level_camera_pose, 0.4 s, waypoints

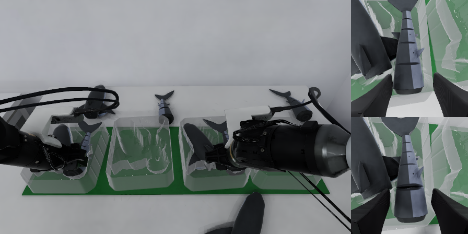R 143 431 306, 11 85 51, 99 -14 1, 54. L -238 423 286, 17 89 43, 99 -16 -6, 54. Camera 507, 0 70 72, 100 0 0
R536608326511585551599486501054 L440606322517589543599484494054

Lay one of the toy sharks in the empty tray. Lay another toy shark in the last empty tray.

R536599324512586550599488497074 L439585328515589544599486496074
